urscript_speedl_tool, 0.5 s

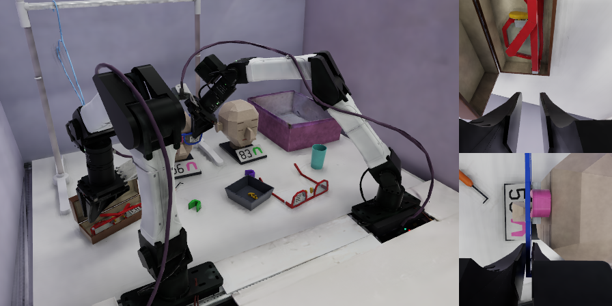R -110 465 957, -70 70 -12, -36 -20 91, 4. L -329 535 644, -9 99 7, 71 11 -70, 21. Camera 610, 0 49 87, 100 -1 0

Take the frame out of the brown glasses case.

speedl(in_tool([-0.008, 0.005, 0.010, 0.10, -0.01, 0.08]), a=5) # right
rq_move(255) # right
speedl(in_tool([0.000, 0.000, 0.000, 0.00, 0.00, 0.00]), a=5) # left
rq_move(200) # left
